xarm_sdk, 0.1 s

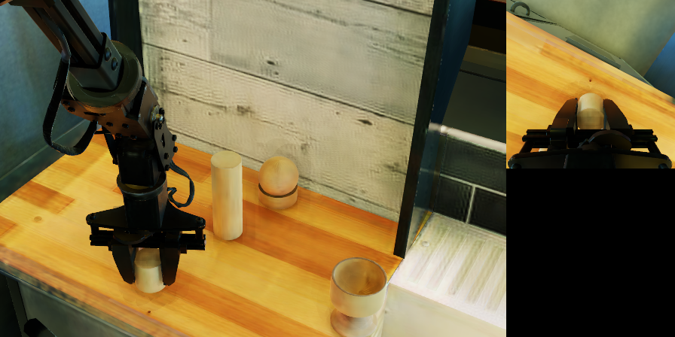R 273 111 33, 1 1 -100, -49 87 0, 28. Camera -100 -238 524, 67 43 -61, 54 -84 0
arm.set_servo_cartesian([272.6, 111.5, 33.5, -179.9, 0.9, -150.7])
arm.set_gripper_position(425)

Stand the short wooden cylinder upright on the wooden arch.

arm.set_servo_cartesian([276.8, 122.4, 63.9, -180.0, 1.6, -149.1])
arm.set_gripper_position(328)
